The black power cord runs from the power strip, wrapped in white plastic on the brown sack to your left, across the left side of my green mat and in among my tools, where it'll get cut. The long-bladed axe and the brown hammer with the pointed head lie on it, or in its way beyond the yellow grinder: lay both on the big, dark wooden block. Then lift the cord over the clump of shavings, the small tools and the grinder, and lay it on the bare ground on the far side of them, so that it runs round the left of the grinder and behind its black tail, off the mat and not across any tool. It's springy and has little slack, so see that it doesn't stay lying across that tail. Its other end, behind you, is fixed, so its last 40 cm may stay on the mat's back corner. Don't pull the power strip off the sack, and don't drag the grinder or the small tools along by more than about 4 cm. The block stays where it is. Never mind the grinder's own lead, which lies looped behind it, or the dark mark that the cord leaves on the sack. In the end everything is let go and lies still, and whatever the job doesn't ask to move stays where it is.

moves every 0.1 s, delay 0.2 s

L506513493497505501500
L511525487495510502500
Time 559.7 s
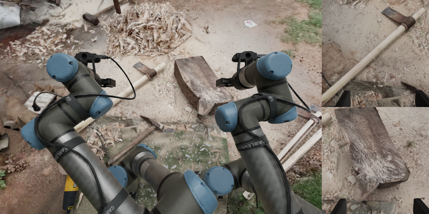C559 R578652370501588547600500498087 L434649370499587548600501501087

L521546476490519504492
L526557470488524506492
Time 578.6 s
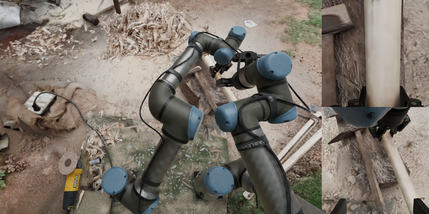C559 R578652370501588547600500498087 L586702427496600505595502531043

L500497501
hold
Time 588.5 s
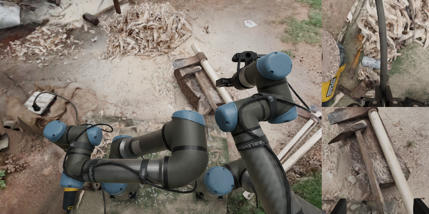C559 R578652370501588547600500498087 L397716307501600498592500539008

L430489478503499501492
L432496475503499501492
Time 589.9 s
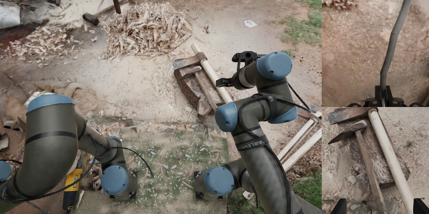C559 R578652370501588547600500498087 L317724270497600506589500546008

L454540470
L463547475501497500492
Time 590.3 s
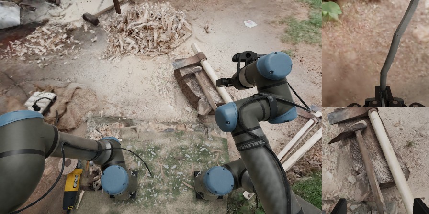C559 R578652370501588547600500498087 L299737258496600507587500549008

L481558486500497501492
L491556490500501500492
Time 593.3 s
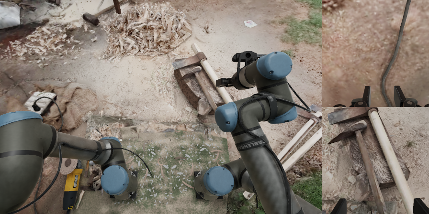C559 R578652370501588547600500498087 L307743267499600507599499516036

L506447560497500500500
L506448560497500500500
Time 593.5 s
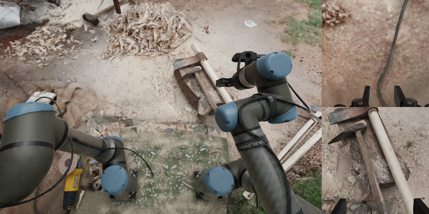C559 R578652370501588547600500498087 L308732277500600505599500516036

L507449559497499500500
L506459547
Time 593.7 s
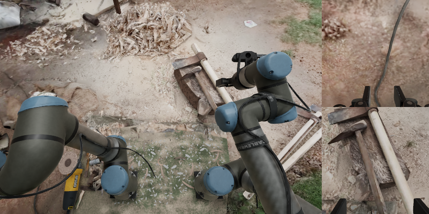C559 R578652370501588547600500498087 L309721290500600502599500516036

L504468536498500500500
L502484518
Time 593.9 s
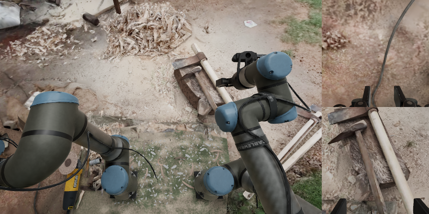C559 R578652370501588547600500498087 L310714298500600501599500516036

L501492508
hold
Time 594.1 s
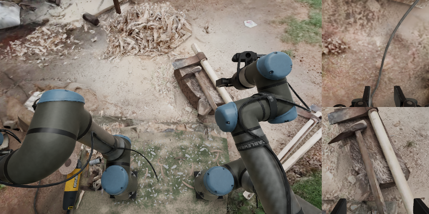C559 R578652370501588547600500498087 L311708305500600500599500516036

hold
hold
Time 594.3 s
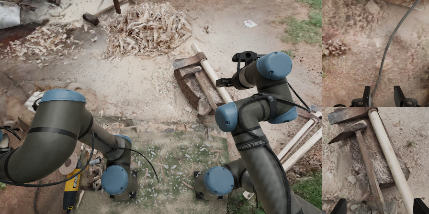C559 R578652370501588547600500498087 L311708305500600500599500516036

hold
hold
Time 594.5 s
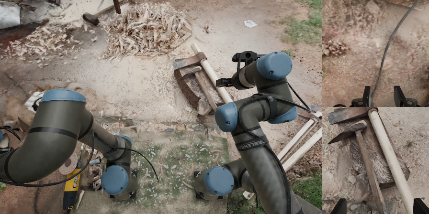C559 R578652370501588547600500498087 L311708305500600500599500516036

hold
hold
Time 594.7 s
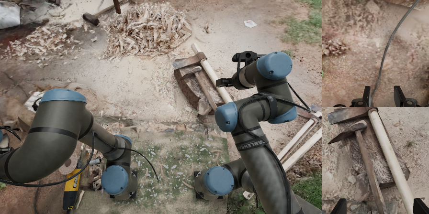C559 R578652370501588547600500498087 L311708305500600500599500516036

hold
hold
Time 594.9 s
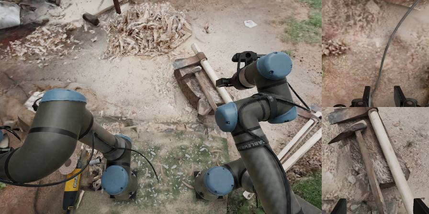C559 R578652370501588547600500498087 L311708305500600500599500516036

hold
hold
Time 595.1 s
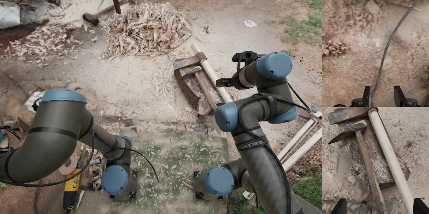C559 R578652370501588547600500498087 L311708305500600500599500516036

hold
hold
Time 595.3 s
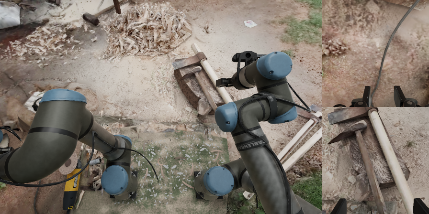C559 R578652370501588547600500498087 L311708305500600500599500516036

done
